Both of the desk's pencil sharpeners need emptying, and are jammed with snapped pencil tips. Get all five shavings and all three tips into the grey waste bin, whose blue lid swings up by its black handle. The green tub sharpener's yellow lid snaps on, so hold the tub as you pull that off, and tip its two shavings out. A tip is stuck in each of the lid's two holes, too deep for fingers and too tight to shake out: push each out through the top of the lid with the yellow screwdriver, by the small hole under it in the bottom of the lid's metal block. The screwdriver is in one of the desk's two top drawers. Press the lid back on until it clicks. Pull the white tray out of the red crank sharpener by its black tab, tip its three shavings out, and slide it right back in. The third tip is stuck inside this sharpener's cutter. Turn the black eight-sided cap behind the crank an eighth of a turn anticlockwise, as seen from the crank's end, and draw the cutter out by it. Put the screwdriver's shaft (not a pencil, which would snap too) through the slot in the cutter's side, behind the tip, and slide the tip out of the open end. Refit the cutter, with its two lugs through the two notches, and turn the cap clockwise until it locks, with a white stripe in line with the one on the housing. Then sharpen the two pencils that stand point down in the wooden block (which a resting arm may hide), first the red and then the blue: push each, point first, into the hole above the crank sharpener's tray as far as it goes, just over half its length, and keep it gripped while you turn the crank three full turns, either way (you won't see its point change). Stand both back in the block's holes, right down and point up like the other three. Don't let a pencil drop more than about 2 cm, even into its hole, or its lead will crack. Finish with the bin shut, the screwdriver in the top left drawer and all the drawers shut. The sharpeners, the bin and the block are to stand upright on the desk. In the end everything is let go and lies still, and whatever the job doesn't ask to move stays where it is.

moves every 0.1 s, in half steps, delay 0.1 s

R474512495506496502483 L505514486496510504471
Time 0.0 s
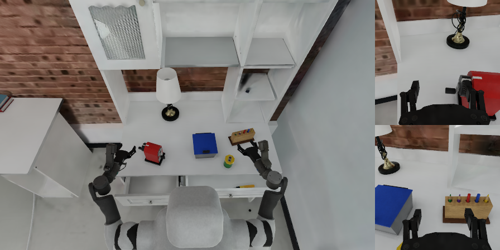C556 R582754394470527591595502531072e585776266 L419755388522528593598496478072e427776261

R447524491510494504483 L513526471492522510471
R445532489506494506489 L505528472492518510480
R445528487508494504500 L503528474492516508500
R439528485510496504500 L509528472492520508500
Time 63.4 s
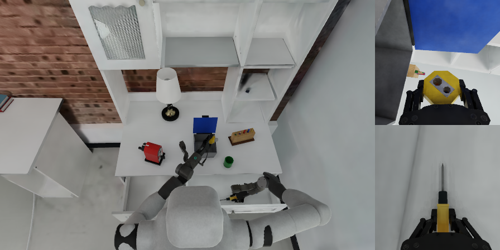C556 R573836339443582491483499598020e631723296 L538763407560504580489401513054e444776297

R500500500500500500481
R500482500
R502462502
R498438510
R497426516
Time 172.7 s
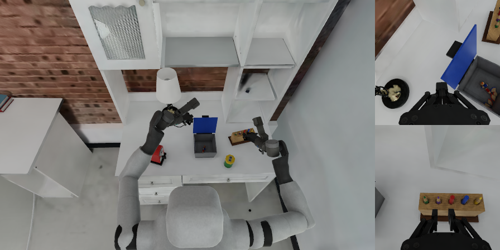C556 R591769419477564574596501529018e625741294 L508735425550565558558525422000e434737335

R516500503500504498500 L504498498
R516500503 L504500500
R514500503498504500500e508484500 L504500500
R510500502e510482500 L504498498
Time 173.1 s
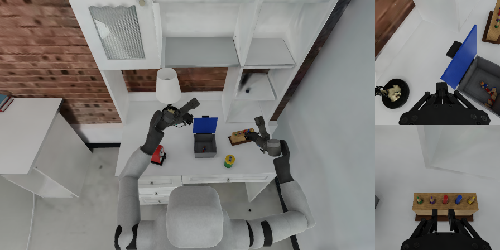C556 R594769419479564574596500527018e625740294 L508735425550565558558525422000e434737335

R508498502
hold
hold
hold
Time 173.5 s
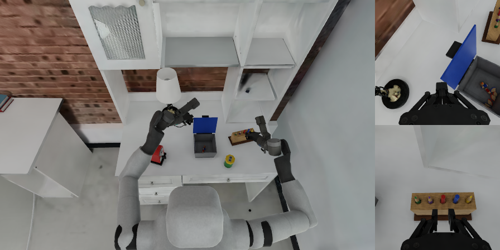C556 R595769419480565573597501526018e626738294 L509735425550565558558525422000e435737335

L519512519
L536524538
L542534546
L540532546
L528530531
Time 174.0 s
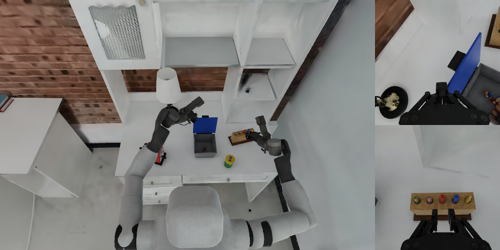C556 R595769420480565573597501526018e626738294 L515740432550564558557526422000e441736337

L517528515
L506524502
L502524492
L500514466
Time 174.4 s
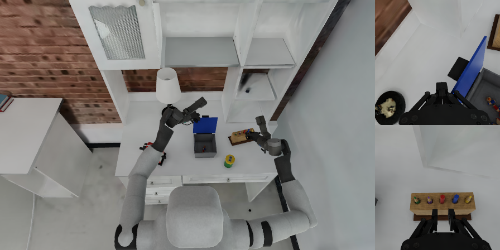C556 R595769420480565573597501526018e626738294 L519745434550565558557525422000e445737337

L497506446
L499508432
L499514430
L500514452
